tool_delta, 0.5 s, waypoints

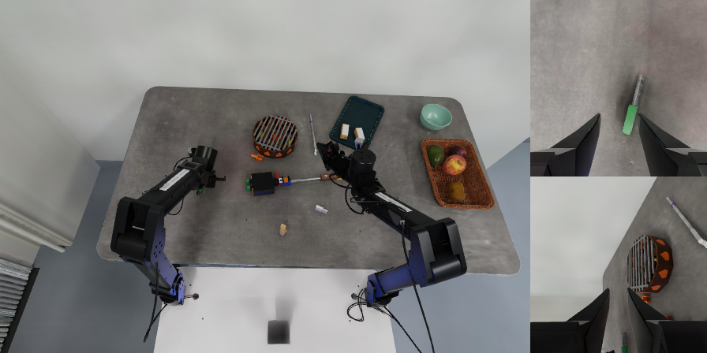R 190 788 553, -50 28 82, 36 93 -10, 18. L -218 906 498, -24 86 45, 97 24 6, 37. Camera 979, 2 87 49, 100 -2 0

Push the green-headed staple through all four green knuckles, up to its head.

R500500500500500500501 L479501503474483516499
